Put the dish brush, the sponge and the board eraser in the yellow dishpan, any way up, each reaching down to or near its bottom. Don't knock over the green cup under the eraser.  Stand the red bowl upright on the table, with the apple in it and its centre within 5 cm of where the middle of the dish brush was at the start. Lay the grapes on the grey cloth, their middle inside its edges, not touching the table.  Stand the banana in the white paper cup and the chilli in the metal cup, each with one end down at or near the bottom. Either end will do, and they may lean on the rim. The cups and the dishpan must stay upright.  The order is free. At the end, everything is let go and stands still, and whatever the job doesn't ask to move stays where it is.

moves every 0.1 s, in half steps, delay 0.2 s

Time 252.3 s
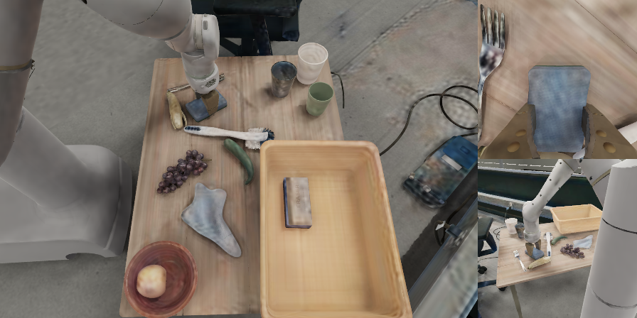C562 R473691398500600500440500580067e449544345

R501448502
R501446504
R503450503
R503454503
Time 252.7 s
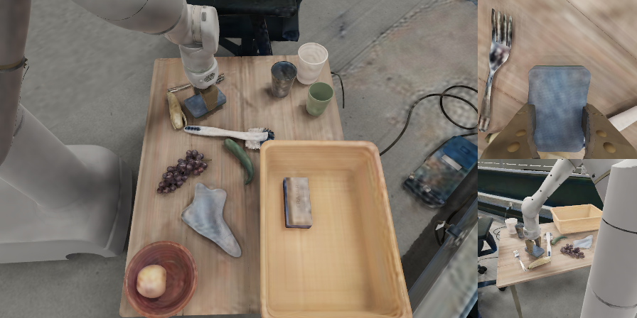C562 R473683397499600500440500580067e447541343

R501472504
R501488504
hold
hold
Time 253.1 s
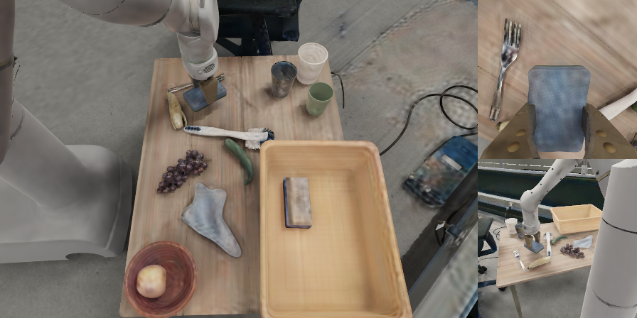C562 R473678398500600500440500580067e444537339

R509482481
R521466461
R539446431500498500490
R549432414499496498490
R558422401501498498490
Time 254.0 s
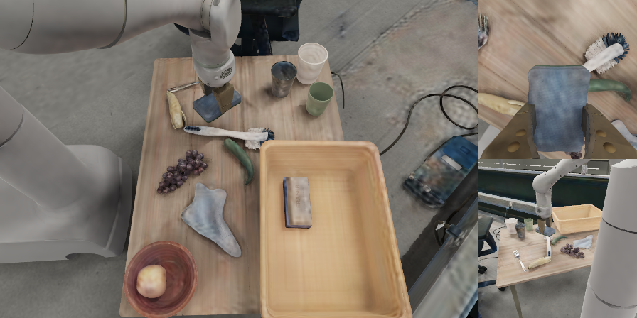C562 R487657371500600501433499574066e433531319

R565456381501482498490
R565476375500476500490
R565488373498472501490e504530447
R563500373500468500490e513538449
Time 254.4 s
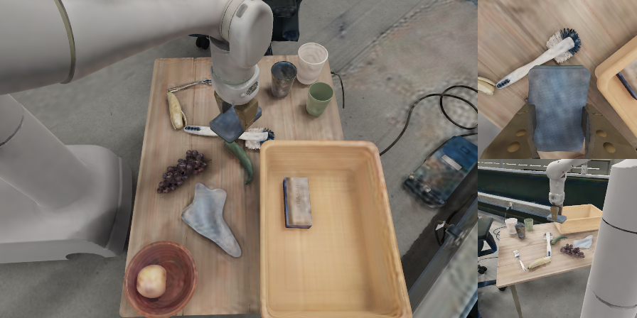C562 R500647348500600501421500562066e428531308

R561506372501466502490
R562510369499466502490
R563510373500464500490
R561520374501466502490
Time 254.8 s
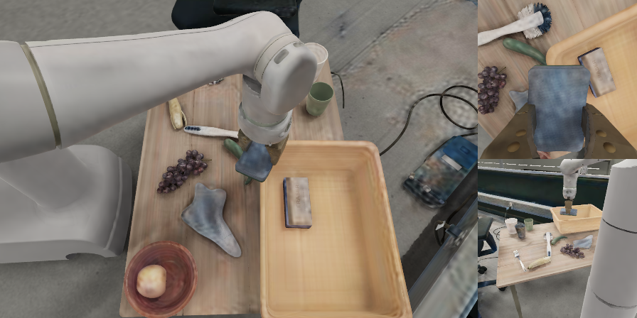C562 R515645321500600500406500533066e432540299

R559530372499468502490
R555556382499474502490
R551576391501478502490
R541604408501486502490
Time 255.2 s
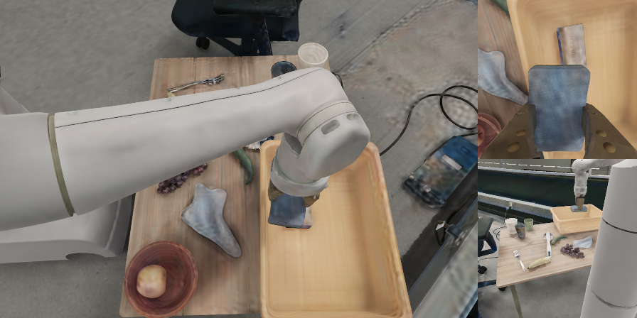C562 R528651297501600501400501510066e439552294

R532622419499492502490
R525626433499494502490
R523624440e538606479
R510606462e526586482
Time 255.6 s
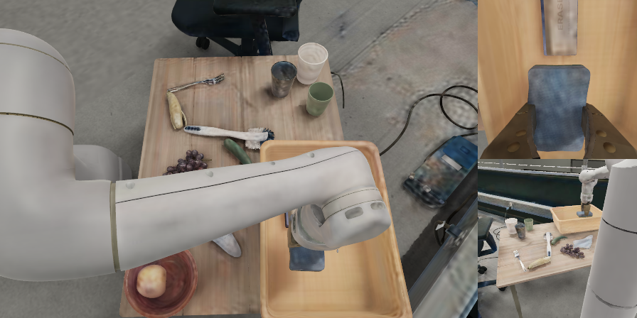C562 R535669284501600501400501503066e446567290

R498594486
R498564499
R498548499
R498526499500498500534
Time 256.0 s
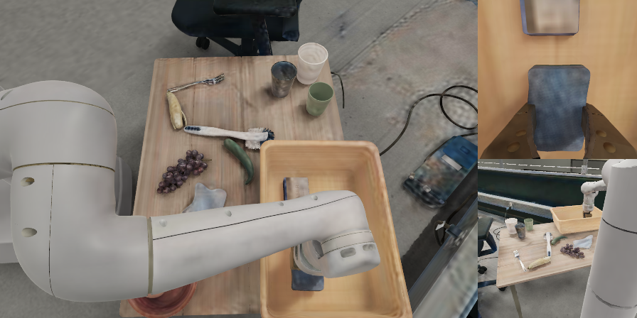C562 R537687279500600500400500503066e451579288

R498512499500498500534
R499502498500500500528
R499502498500500500508
hold
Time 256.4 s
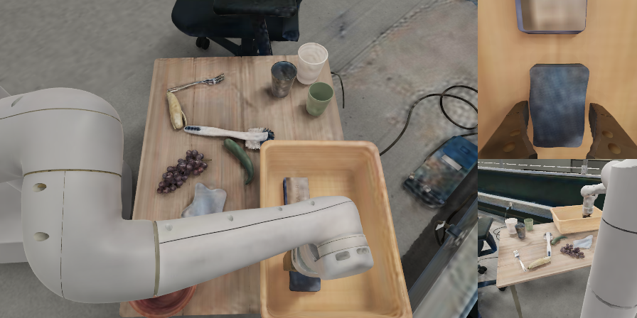C562 R537689279500600501400500502099e451582288

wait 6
R500472500
R500446500
R504404501498498499500
R504380501496496499500
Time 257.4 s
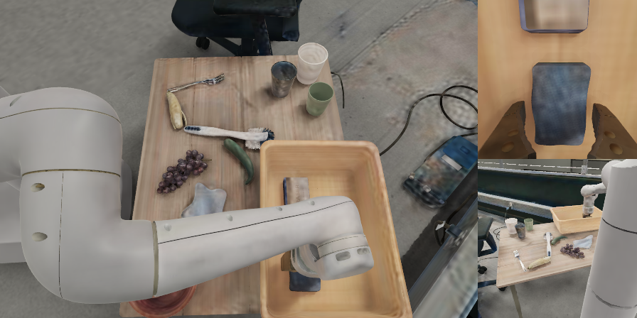C562 R536686279500600500400500502099e450579288

R504362505493494498500
R501356510493494496500
R477376544490492494493
R453400573488490495493
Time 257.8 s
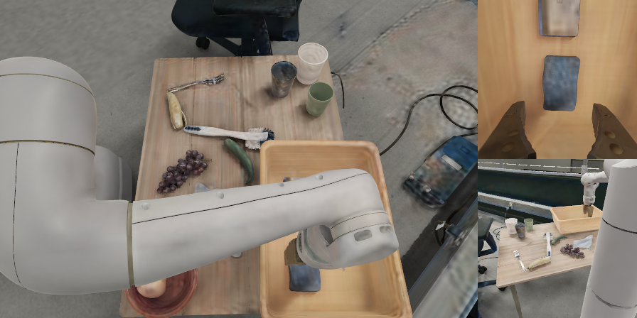C562 R534659281500600495400500498098e444563291

R437434604491488496493
R433458611491488496500
R426476615491488496495
R426482615493488496500e455444516
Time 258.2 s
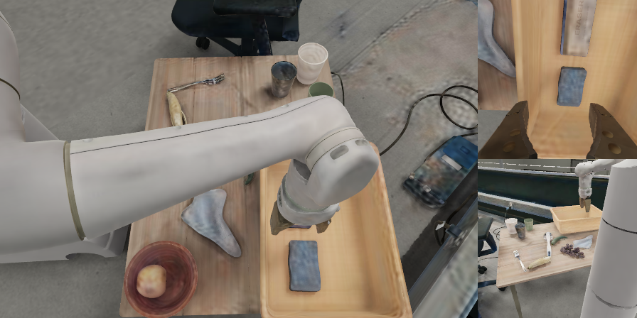C562 R523650297501599488400500492090e436548294

R426484615493488496495e461454517
R425488614491490496500
R425488614491490496500
R426488617491488496500
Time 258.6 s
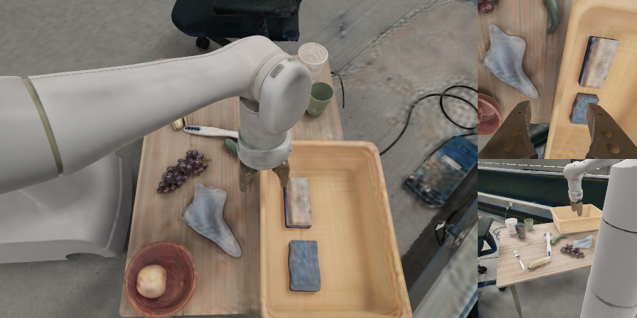C562 R507649319504598482401501486084e428537298

R426490615491488496494
R424492616491488498494
R423494614491488498494
R424498616491488498500
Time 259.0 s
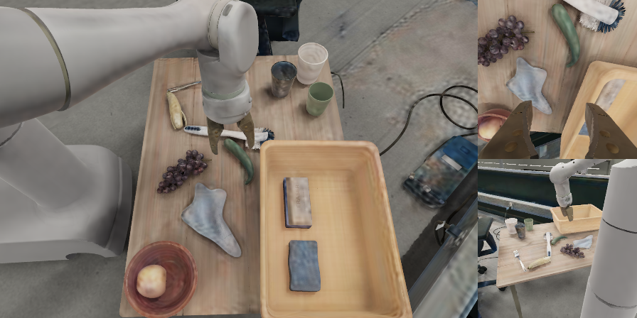C562 R489649344507597475402501479078e427532308

R424508616491488498500
R424516616491488498500
R425526612491488498495
R425536612493488498495e550526578
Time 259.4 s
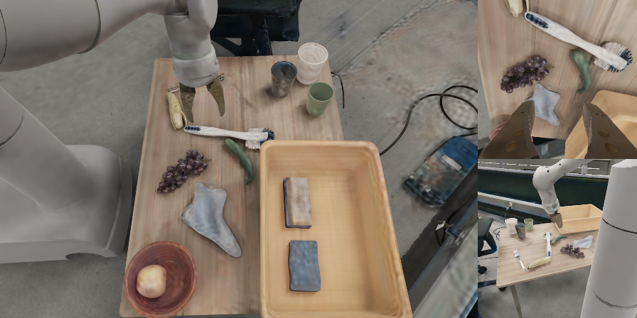C562 R475651363509595470403501474076e431531318

R424548610491490498494e558536590
R423556606492490500500
R423560606492488502500
R424560603492490500500
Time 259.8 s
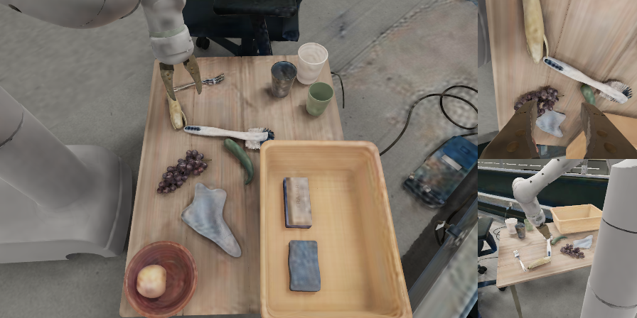C562 R459661387513593465405501468069e441538338

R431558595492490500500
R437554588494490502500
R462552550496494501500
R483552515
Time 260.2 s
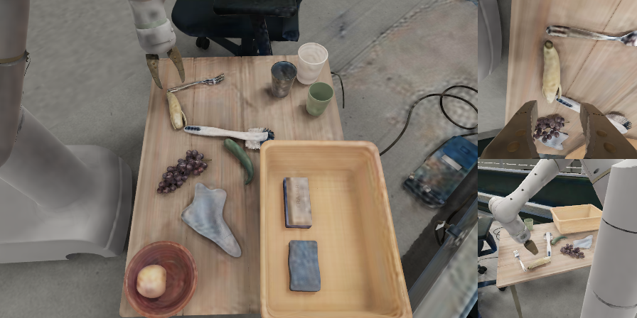C562 R447672404515591462407500463068e448546357

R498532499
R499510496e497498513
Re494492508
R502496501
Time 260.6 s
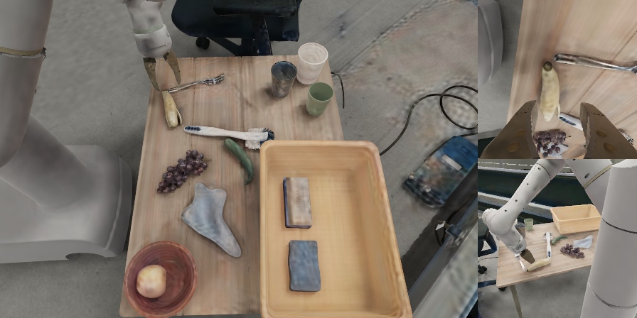C562 R445677405515591461407499462068e450550364

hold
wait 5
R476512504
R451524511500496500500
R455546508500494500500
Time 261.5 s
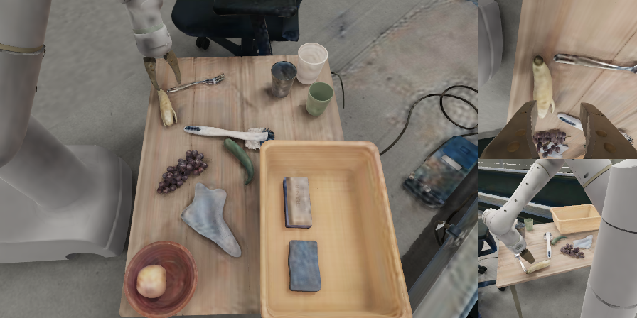C562 R443678405516591461407500463068e450551367

R475562499
R489558491
R497546490
R500526494499498502460
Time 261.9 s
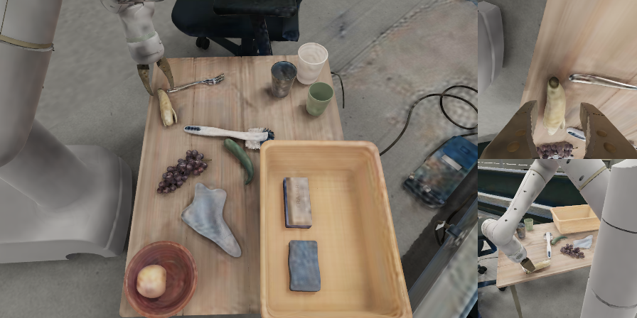C562 R438688406517591462408501462068e452554372

R499512496499498502460
R499504498500498500460
R500504500500500500464
R498502501500500500474
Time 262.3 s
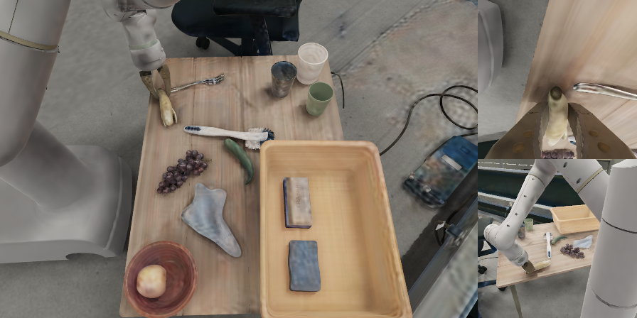C562 R439690405517591461408500461027e453557373

R498502501500500500475
R498502501500500500476
R500502500500500500476
R500482500
R500462500
R500446500
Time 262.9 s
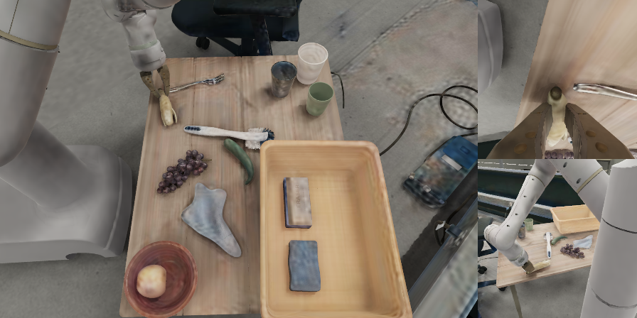C562 R438688405516591461408500461024e452555372

R502444501
R504450501
R504454501
R502472501
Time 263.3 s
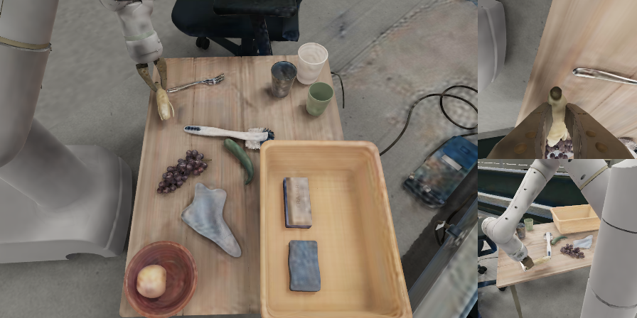C562 R438679405516591461408500461024e450551369

R502488501
R500494500
R500494500
R500496500
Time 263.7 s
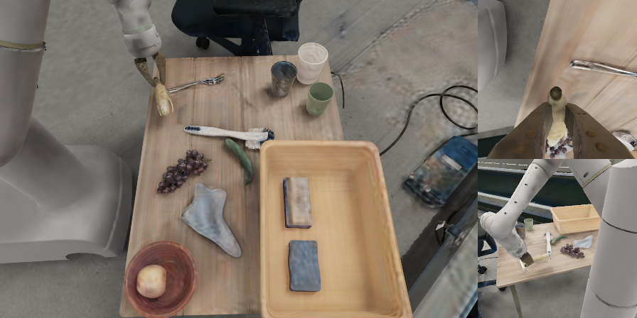C562 R438677405516591461408500461024e449548367

hold
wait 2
R522486504502500501490
R544474509
R573458511506502500490
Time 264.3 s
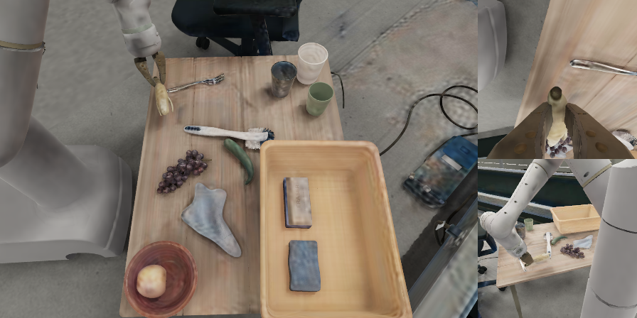C562 R441675406516591462408499460024e448547364

R587450516508502500490
R604442517510506499490
R609440520511506501490
R613442519517506502490
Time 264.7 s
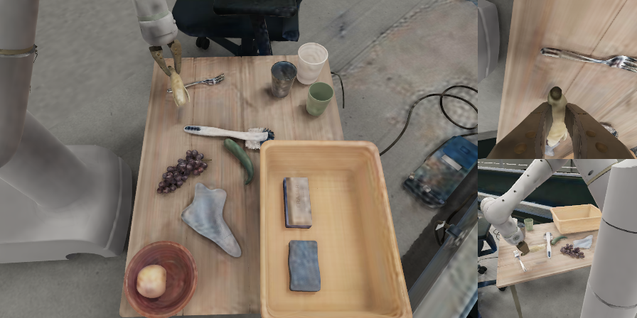C562 R456666410515593467408501460024e448544357

R613444521521506502490
R617448520530508504490
R618452522537508507490
R620460515542510509490
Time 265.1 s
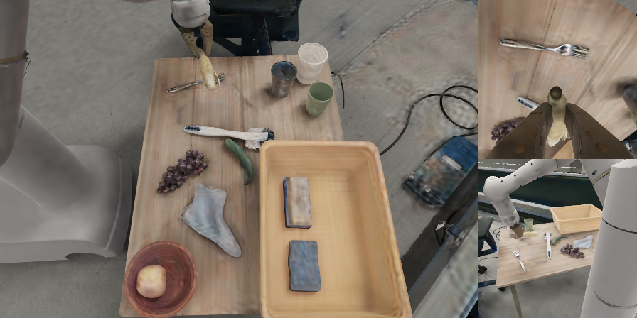C562 R481653416511598486407505463024e448544346

R621466517546512510490
R622470515551512511490
R622472515553512511490
R622474515553512513490
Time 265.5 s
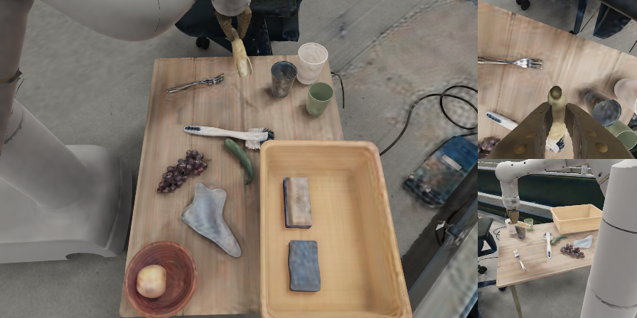C562 R502644422505599516405509469024e450548336

R621474519555510512490
R617478518553512513490
R612482517549512514490
R603484520547508512490
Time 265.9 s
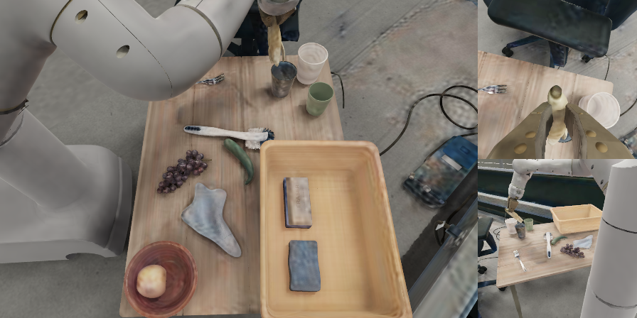C562 R529635427499582557403512481024e458564329

R595488520544508511490
R583494517538508510490
R573496517534506510490
R546516518524502506490
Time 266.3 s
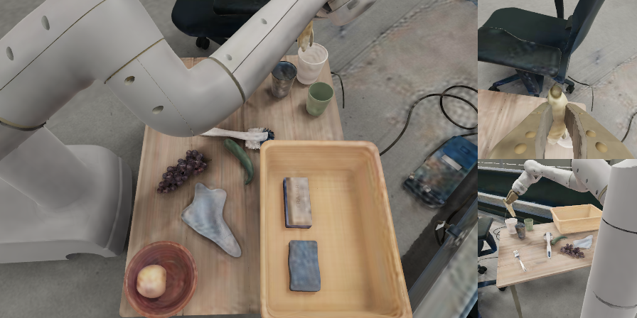C562 R546629430498563577401511489024e465580331

R527536515514502505490
R511530509505500505490
R502516506
R499508504
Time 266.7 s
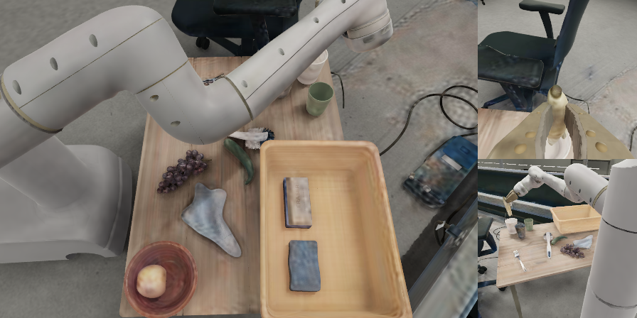C562 R554632432498553585401509491024e469591336

R501506502
R501506502
R499506502
hold
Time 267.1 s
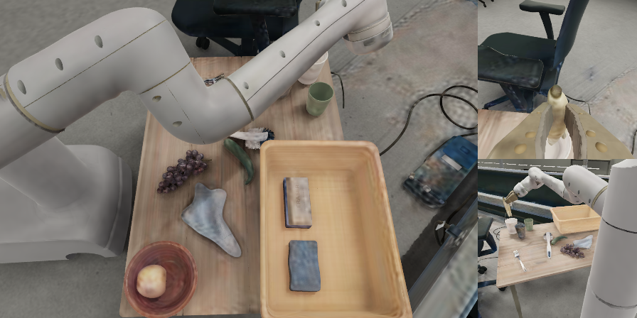C562 R554632433497553585401509491024e469593337

hold
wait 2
R496522495
R493544489
R495566489
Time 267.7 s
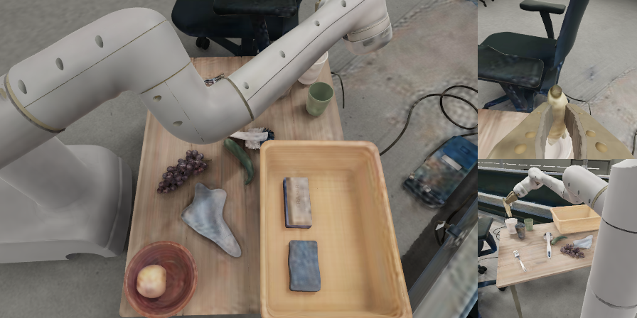C562 R553635433497553585401509491024e469594336

R498574494
R498580499
R498580499
R499568498
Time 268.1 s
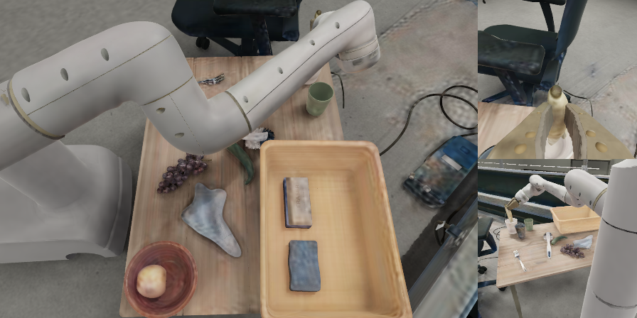C562 R553649432497553585401509491024e470599335

R499558498
R499542498
R498536501
R498518501500500500534
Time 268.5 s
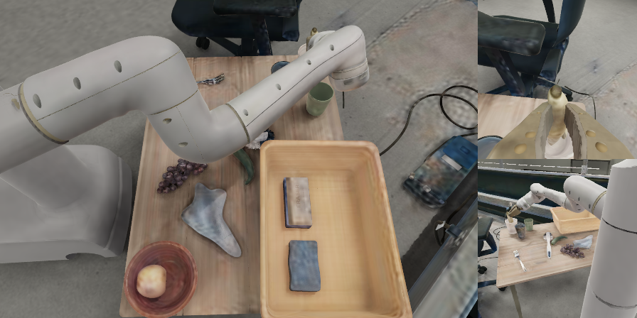C562 R553659432497553584401509491024e470605335

R500508500500500500534
R501500502502500499528
R500498500502500499509
hold
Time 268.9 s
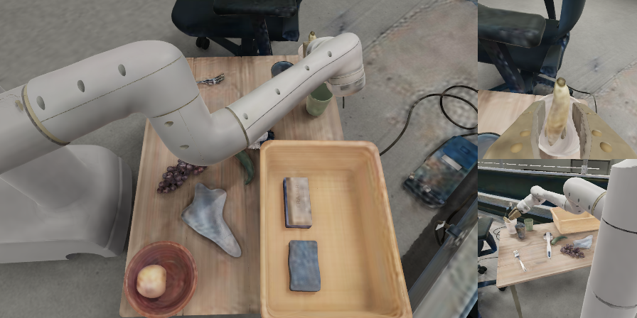C562 R553661432497553585401509491056e470606335

hold
hold
hold
hold
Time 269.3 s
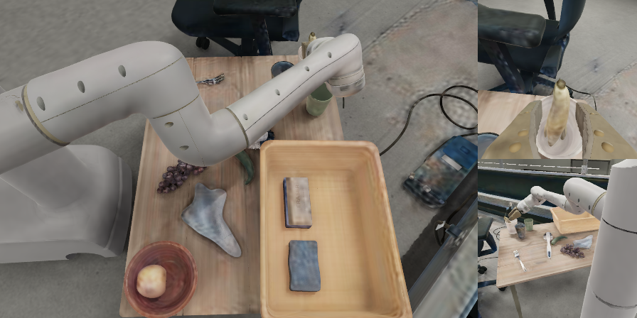C562 R552661432497553585401509491057e470606334

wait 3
R501476487
R501454475
R496428455498498499500
R489416443495494495500
R454446430481478484500
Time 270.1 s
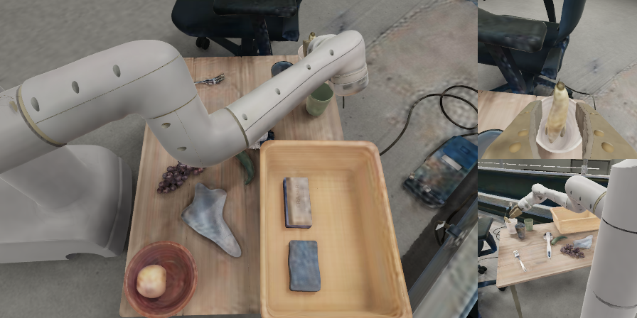C562 R551654427496554584401509490057e469601330

R421484422470462475500
R406502420466454474500
R406504420465454472500
R404506422465456472500
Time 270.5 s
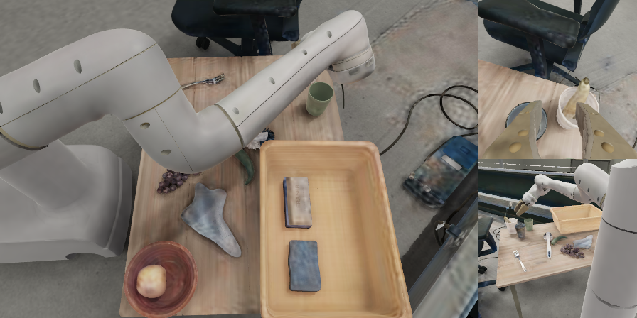C562 R534650412484571569411520459057e463585320

R404506420464456473500
R404510420464454473500
R403512425465454472500
R403524425466454474500
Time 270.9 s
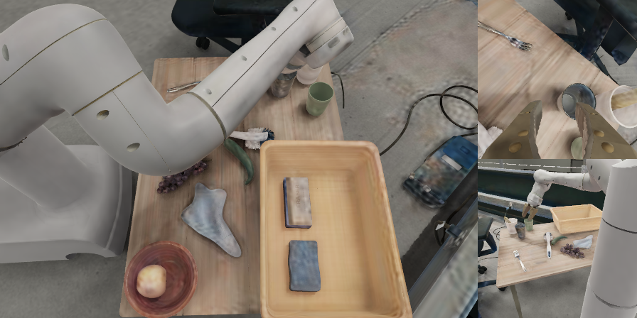C562 R514654396481589541435520427057e455569311

R403532425468456473500
R406546428468458473500
R410552429468458475500
R420556441473464478500
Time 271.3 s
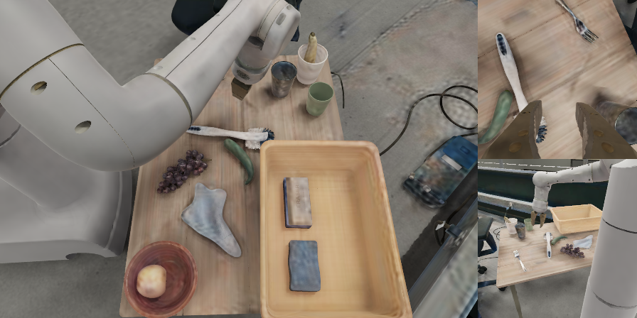C562 R496662383489598517461512409057e447558307

R430556449478470481500
R461550469487482491500
R485546490495492497500
R497530497
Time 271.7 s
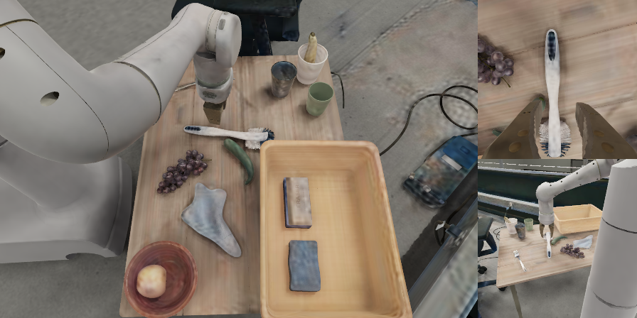C562 R483673373499600501482501402057e443552305

R497514497
hold
hold
hold
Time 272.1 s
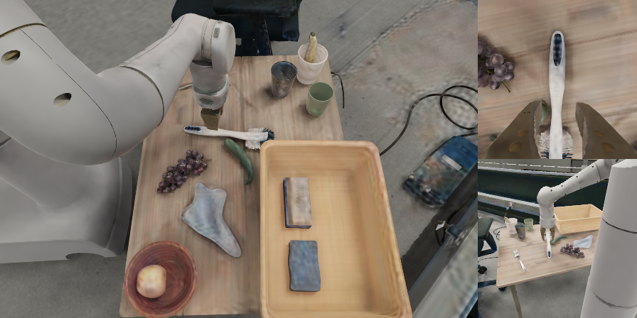C562 R482677373500600500483500401057e444553306

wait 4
R500522500
R500544500
R496556499
R496554499
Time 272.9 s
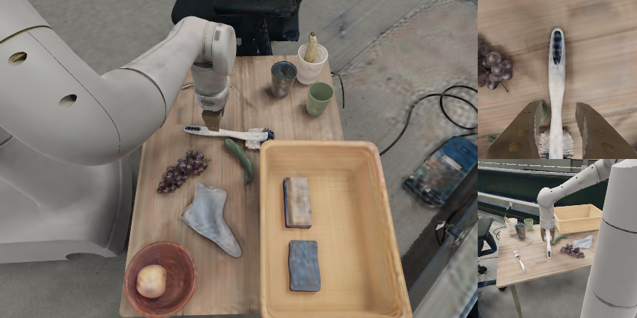C562 R483682373500600500483501401057e446556307

R496544499
R496536499
R496520499498500501460
R496508499498500501460
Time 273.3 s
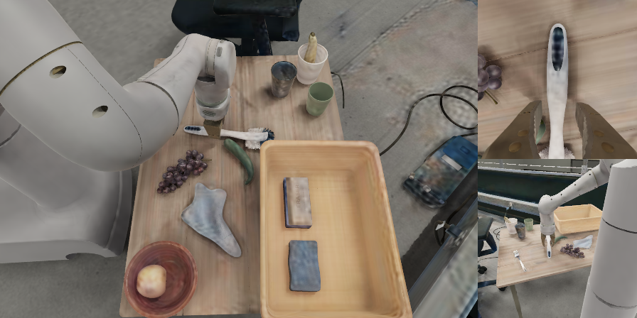C562 R483690373500600500483500401057e449559308

R498502501500500500460
R499500498500500500474
R499500498500500500476
R499500498500500500476
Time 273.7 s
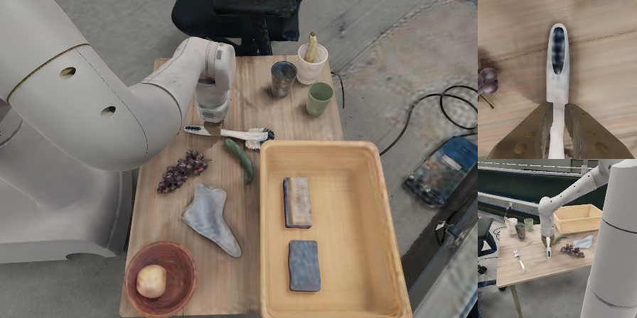C562 R482691373500600500483500401025e450560308

R499500498500500500476
R499482498
R500462500
R503446503
R504442505
R503448503
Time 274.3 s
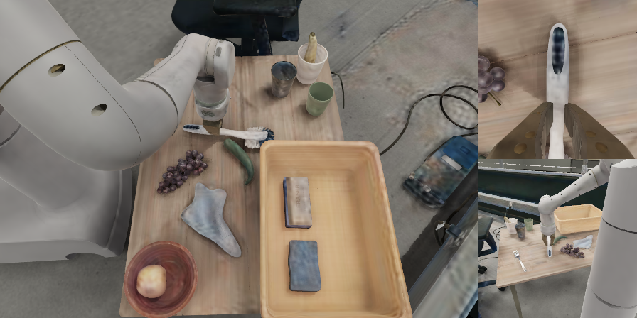C562 R482684372499600499483499401025e447557307

R504452505
R503470503
R504486505
R501496504
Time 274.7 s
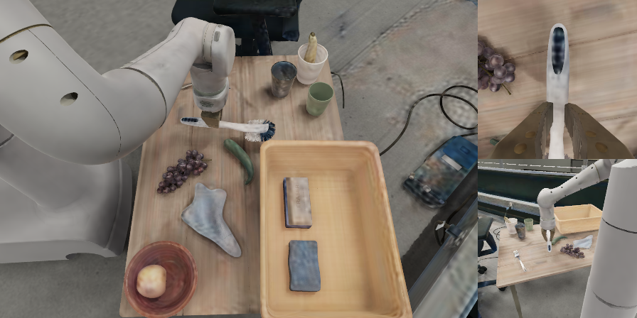C562 R482678372500600500483500401025e444554306

R501496504
R499496504
R499496504
R501496504
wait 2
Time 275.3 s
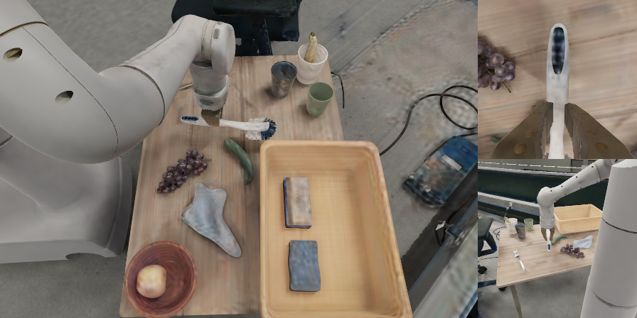C562 R482677373500600500483500402024e443552306

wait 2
R498474501
R500448500500504500490
R504412501501506498490
R504390499501508498490
R519378487503516497490
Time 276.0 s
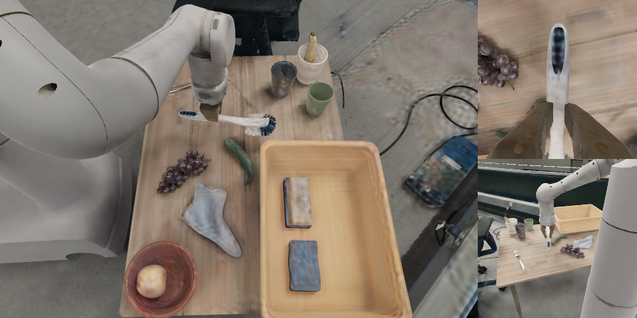C562 R482665373499600500480500402024e438547305

R534376474503522495490
R564406447502536493490
R586434429504548493490
R598472411505554495490
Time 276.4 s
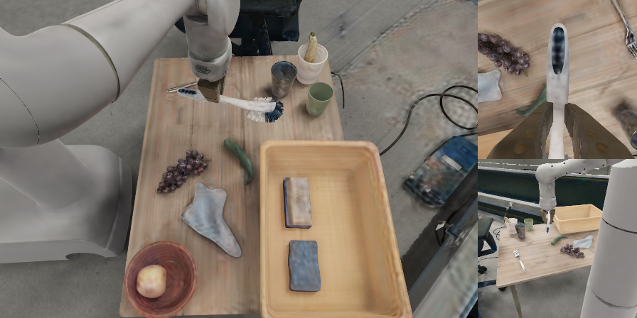C562 R491644367502600502461503408024e431541301

R602490408505554495490
R599506407505554495490
R598508409505554495490
R600508409505554495490
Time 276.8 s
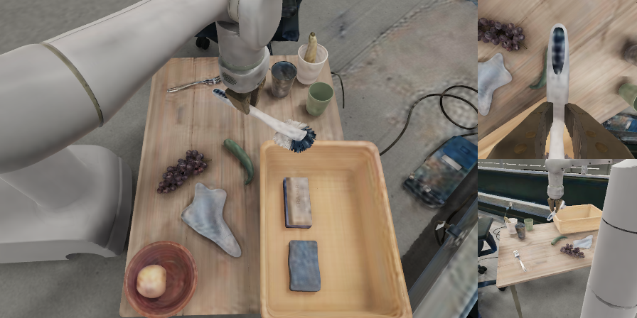C562 R508640352508600504433508426024e431542298

R602510408505554495490e534544487
R599512407505552496490e539548490
R597516407505552496490
R596528410503550497490
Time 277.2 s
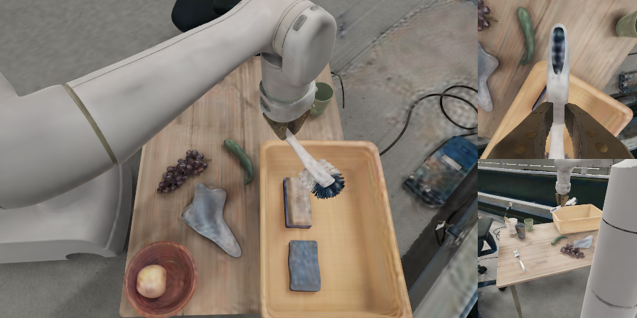C562 R529640335514599504411514457024e436549296

R594542419503548497490
R584572428503540497490
R573594435502530499490
R556618447501520502490
